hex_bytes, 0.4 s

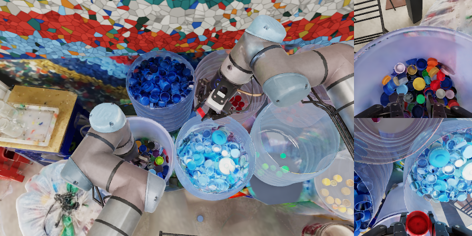R 76 652 287, -39 89 -24, 52 0 -85, 34. L -149 790 157, 4 99 -15, -95 9 30, 38. Camera 1005, 0 92 38, 100 0 0

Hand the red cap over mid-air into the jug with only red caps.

8DC7D27B27FE9E0800FFF81684A8EB7618CD8E6911
